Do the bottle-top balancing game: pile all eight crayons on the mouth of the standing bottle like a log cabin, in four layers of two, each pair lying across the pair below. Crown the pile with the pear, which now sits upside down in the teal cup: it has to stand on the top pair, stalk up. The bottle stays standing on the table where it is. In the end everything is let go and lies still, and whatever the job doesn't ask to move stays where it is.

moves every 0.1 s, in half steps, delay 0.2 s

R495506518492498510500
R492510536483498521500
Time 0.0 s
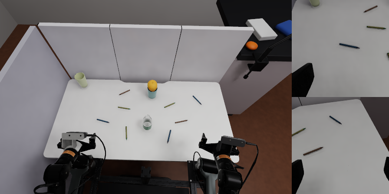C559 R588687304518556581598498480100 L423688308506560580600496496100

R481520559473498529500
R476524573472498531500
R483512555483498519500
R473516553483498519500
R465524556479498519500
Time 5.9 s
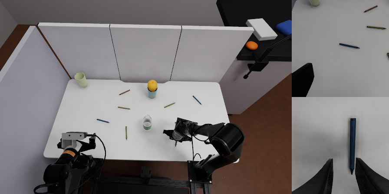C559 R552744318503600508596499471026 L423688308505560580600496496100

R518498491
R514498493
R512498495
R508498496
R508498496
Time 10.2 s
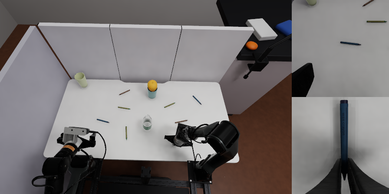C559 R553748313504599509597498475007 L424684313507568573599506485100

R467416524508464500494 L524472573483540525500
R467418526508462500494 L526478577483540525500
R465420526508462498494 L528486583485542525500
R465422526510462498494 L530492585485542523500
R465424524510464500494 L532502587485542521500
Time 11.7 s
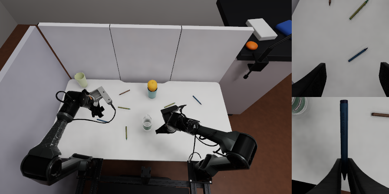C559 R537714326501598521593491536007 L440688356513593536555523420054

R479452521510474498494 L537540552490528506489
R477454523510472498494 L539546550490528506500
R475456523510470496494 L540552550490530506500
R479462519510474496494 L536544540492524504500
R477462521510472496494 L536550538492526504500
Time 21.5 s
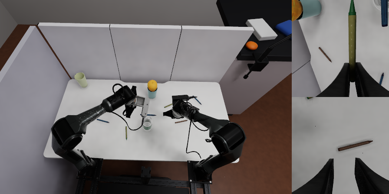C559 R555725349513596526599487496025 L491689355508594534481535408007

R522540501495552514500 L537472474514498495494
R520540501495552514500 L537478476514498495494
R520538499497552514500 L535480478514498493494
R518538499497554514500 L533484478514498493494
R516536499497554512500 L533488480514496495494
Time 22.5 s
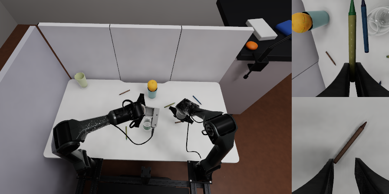C559 R562739348514598512574498433025 L501686344508588547485547413007

R502516504498538508500 L526496495512496491494
R500514504498536508500 L524496497511498489494
R502514504498540508500 L524496497513496489494
R502512504500534508500 L522494497511498489494
R502512504498540506500 L524492497511496487494
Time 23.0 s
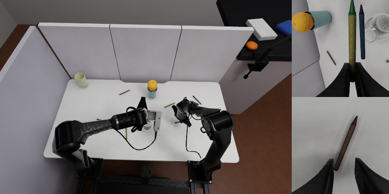C559 R563743348512599507553499415025 L502688342508585552489553416007

R500512504498544506500 L522494497511496487494
R500512504498544506500 L522494497511498487494
R500512502498538506500 L522494497509498490494
R500508500498524504500 L520490499508500490494
R500504500498514504500 L518488499506502492494
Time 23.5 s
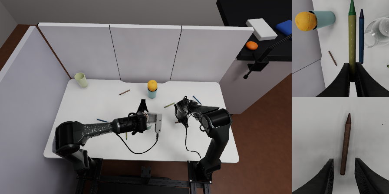C559 R563746348511599503530500405025 L503689341509582557494558418007

R500502500498508504500 L518488501504502494494
R502500500498506502500 L516488499504502494494
L516486501504502494494
L516488501504502494494
L512488501
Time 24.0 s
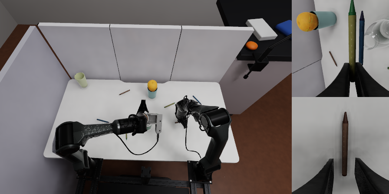C559 R563746348510599503525500403025 L504689341510581558495559419007

L508492502
L504494500
L502498500
hold
hold
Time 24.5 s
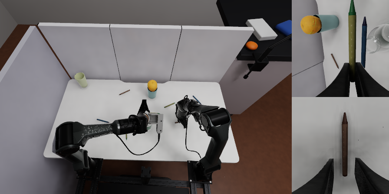C559 R563746348509600502523500403025 L505688341512580559496560420007

hold
R494504500 L494516500
R490506498 L490532500
R486508497 L484548499
R482510497 L478554499
R480512497 L478552503
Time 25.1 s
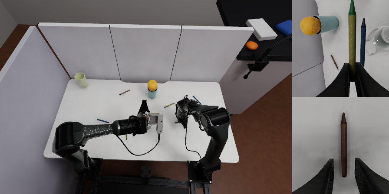C559 R563747348510600501522499403025 L505691341513580559496560420007

R482514497 L478546505
R484516499 L480540507500496502494
R486516501 L480536507
R488516499 L482530507
R492516498 L484526507
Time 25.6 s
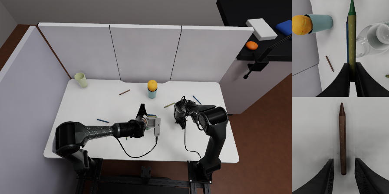C559 R560750347509600500521498402025 L503698341514579559496560420007

R494514498 L486522507
R496512498 L486520507
R496510496 L486518505
R496508496 L486516503498498506494
R498506496 L486514503498498506494
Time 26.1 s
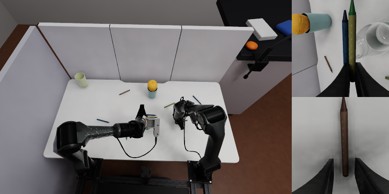C559 R559752347509600501521499402025 L503701341514579560496561421007

R498506498 L486512503
R498504498 L486510505
R498504498 L486510505
L488508503
L490506500
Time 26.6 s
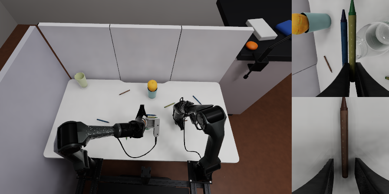C559 R559752347509600501522499403025 L502701342513579560496560420007

L494504498
L498504498
R500500498500500502475 L500502498498500500514
R500500498500500500475 L500500498500500500510
R502500496500500500487 L500500498500500500506
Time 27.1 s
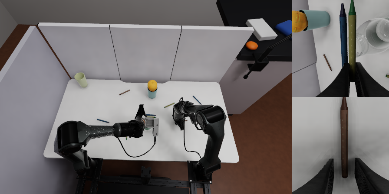C559 R559752347509600502523500403013 L501702342512580559496560420009

R502500496498500500494
R502500496498500500494
R502500496498500500494
R500488496 L500490492
R500476496 L497480484500502498500
R494456494500494500494 L487462473496498494500
R484434497502488504494 L478446465491492488500
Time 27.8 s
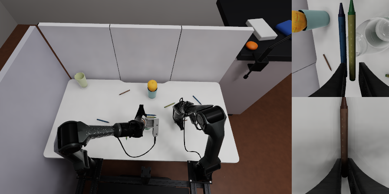C559 R559752347510600502523499403007 L501702341511580559495560420016

R472420497504482506494 L458444468487478483500
R466414496504476506494 L445450475483468481500
R460412498506474508494 L437460483483460479500
R456412502508472508494 L433470491481454479500
R454414502508472508494 L430476495483452481500
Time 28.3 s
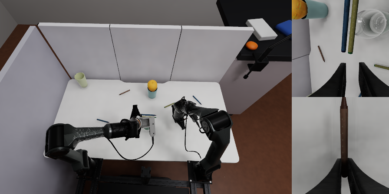C559 R555739344507600503535500406007 L493694336511584554512553416016

R454416500508472508494 L432478497483452481500
R454420498506472510494 L434480495485452481500
R454420498506472510494 L436480497485452481500
R454422498506472510494 L438484497487452479500
R454424498508472510494 L438486497487454477500
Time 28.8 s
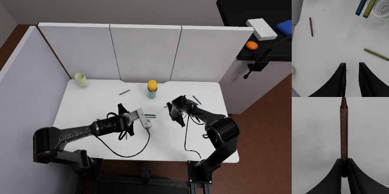C559 R548726343502600506552504415007 L478690336504588547545540420016

R456426498508472510494 L440490495489454477500
R456428498508472510494 L442494495489454477500
R456430496508472510494 L444500495489452479500
R456432496508472510494 L446504497489452481500
R456436496506474510494 L452514496487452485511
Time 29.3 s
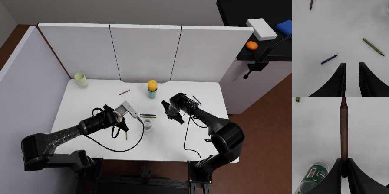C559 R540714341497600509567509427007 L464690335503591541573526437016

R456436496506474510494 L458522494485452487511
R456440494509474512494 L468536494483452489506
R456442494511472511494 L478546495483452489500
R456444494513474513494 L494556496483452485500
R456446494513474513494 L508566498483454483500
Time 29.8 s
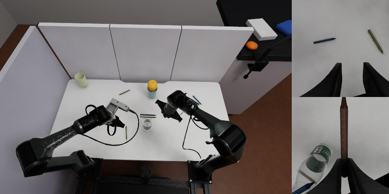C559 R533706340491599510579514440007 L454696333498595531592514463026

R456452494511474513494 L518568499483454481500
R454456494511472511494 L522568501483454481500
R454464494508472510494 L524566501481454481500
R454470492506474510494 L526564501481454483500
R456476492504474508494 L526560501481454485500
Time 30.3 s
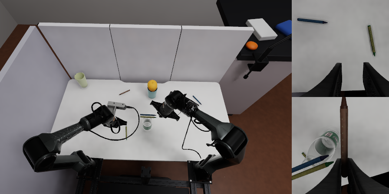C559 R525701338484598513588520456007 L455710331499598518600502493026

R458484492504474508494 L526558501481452487500
R458490494504476508494 L524554501482452491500
R460492496506476510494 L524552501480452491500
R462492498506478510494 L522548501480452493500
R462494502509478512494 L524546503482452495500
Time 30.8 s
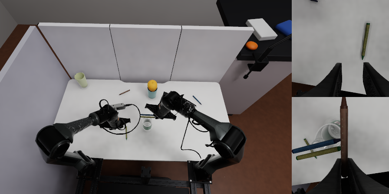C559 R520700335480597510593522471007 L459723329502600504597497525026

R464498502509480512494 L526542507486458497500
R466500502509480512494 L529542511490466496500
R470500501509480512494 L529540511494482496500
R472500503509482512494 L529540511500494496500
R476498505509484512494 L529538511502502496500
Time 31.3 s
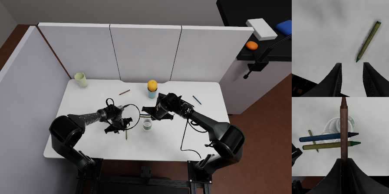C559 R515702334474596510595527485007 L462733326502600492587502549026

R478496505509486512494 L529534511504504496500
R480494507506490510494 L522522507504504496500
R482492507506492510494 L520518507
R484490509506494508494 L518516505
R486492509506496508494 L518516503502504498500
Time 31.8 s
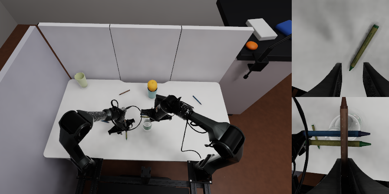C559 R513704334470595510595531494007 L465739328503600492587501548026

R488490509506498508494 L518516501
R488488509504500506494 L516516503502504498500
R488486509504500506494 L516512503
R489484511504500506494 L514510505
R488484509504500506494 L514508503502504498500
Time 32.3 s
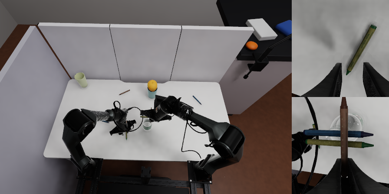C559 R512704334469595510595531496007 L467743327502600492588502547026

R490486508504500506494 L514506503
R494492506 L512502505
R498494502 L512500505
R500496502 L512498507
L512498507
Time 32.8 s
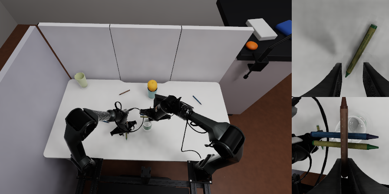C559 R511703335467594511594533497007 L467744327502600492589502546026

L510498508
L510498506
L506498504
L504500502
hold
hold
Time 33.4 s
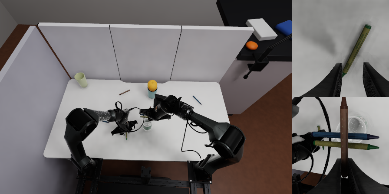C559 R511703335467594512594534497007 L468744328503600493589501546026

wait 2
R500502498 L500504494
R498504496 L499508486
R498508494498498500494 L497514482
R500512492 L493520476498500500500
R500516490 L491524476
R500518490 L491524478496502502500
R500518492 L491522482
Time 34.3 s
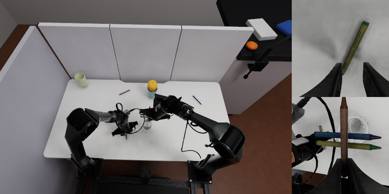C559 R510703335466593512594535497007 L469746326505600494589499545026

R500518492 L491520486
R500516492 L491516488
R500516492 L491514488
R500516492 L491510488
R502514492 L491508488
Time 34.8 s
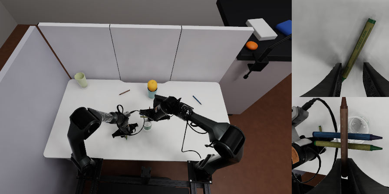C559 R510704335465593512594535497007 L469749325504600493590499544026

R502514492496500496494 L489504489
R502514492496500496494 L489504489
R502512494 L490504491
R502512494 L492504490
R502508496 L492502492
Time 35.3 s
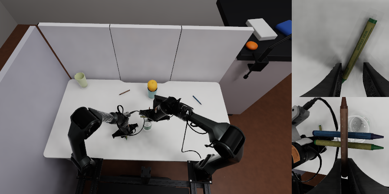C559 R510704334466593512594535498007 L469750325504600493590499544026

R502504498 L494502494
R500502500498500498514 L496502496500500500474
R500500500500500498509 L498502496500500500474
R500500500500500500506 L496500496500500500488
L498500498500500500494
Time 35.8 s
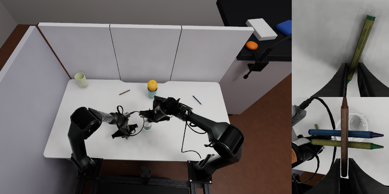C559 R510706333467594511594534497016 L469750324504600493590500544007

L498502498500500500494
L498500498500500500494
R506486500 L496486498
R510474500 L496470498
R524460505502500498500 L486456509500494498494
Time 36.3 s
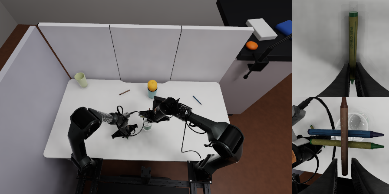C559 R510706333467594510594534496016 L468750324504600493590499544007

R537446510 L479444519500490496494
R537450512 L477452521502490496494
R533460512506500500500 L479460519502490496494
R518476509 L489474513502494496494
R510484506 L494484508
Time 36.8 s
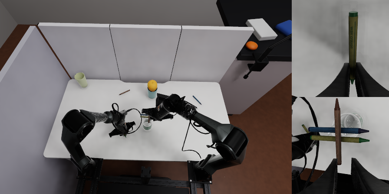C559 R515699334468594510594533496016 L465743326506600494588498548007

R506488506 L496490504
R506490506 L498490504
R506490508 L498490504
R506490508 L498490504
R504492506 L498492504
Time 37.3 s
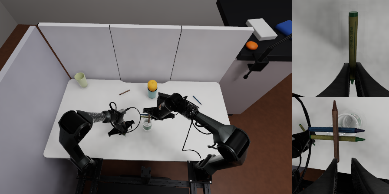C559 R515698334468594510594533497016 L465741326507600494587497548007

R502494504 L500496504
L502498504
L502498504
L502498504
hold
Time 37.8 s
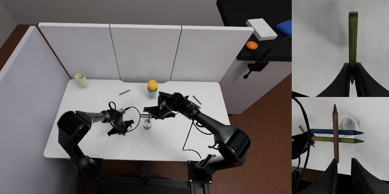C559 R516697335467594512594533497016 L464741326507600494587497549007

L502498504
L502498504
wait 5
R514500509500502498500 L498490502
R529500519502502496500 L496478504500498498494
R550498534504506496500 L490460506500498494494
R564498543504506494500 L486448509502496494494
R550498532504504496500 L488460505
